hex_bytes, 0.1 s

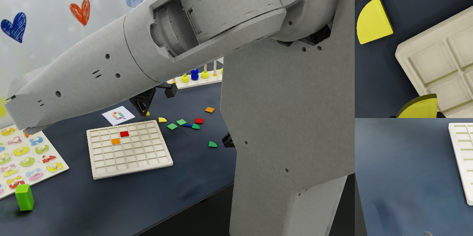R 125 660 823, -91 33 -25, -26 1 97, 10. L -105 727 1060, 1 100 2, -24 3 -97, 23. Camera 779, 0 58 81, 100 0 0

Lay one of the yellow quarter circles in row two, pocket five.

800800800800800800E257B48897FB7FC7F66F2C8C
